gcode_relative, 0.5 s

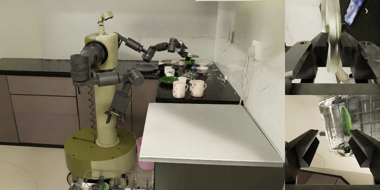R 171 -509 784, -37 8 -93, 90 -20 -37, 46. L 631 500 1003, 36 81 -47, -23 -41 -88, 15. Camera 480 -1775 1431, -10 93 -34, 99 11 0

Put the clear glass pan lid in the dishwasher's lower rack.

T1 G91 G1 X77.3 Y67.2 Z120.0 A1.2 B5.1 C-31.9 S46.0
T2 G91 G1 X-7.6 Y-101.4 Z11.6 A0.2 B-0.6 C-18.6 S0.0
